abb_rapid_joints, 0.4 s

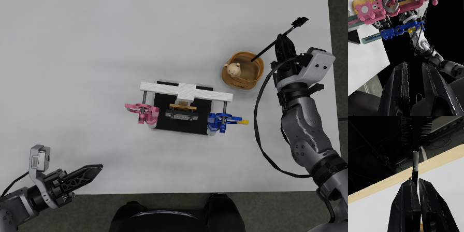R joints -38 -58 52 8 101 -23 -10, 415 -215 179, 98 10 -20, -1 -87 -49, 5. L joints 14 42 23 -6 -69 66 -67, 168 144 168, 42 -90 8, -28 -5 96, 16. Camera 109 0 1028, 18 0 -98, -1 -100 0
T_ROB_R: MoveAbsJ [-37.7,-57.5,52.1,7.9,101.0,-23.1,-10.0], vmax, fine, tool0;
T_ROB_R: g_MoveTo 4.7;
T_ROB_L: MoveAbsJ [14.4,42.0,22.7,-6.0,-68.7,66.2,-66.9], vmax, fine, tool0;
T_ROB_L: g_MoveTo 15.6;

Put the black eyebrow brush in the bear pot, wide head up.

T_ROB_R: MoveAbsJ [-34.9,-46.9,54.6,17.6,95.4,-30.4,-6.8], vmax, fine, tool0;
T_ROB_R: g_MoveTo 0.0;
T_ROB_L: g_MoveTo 15.8;
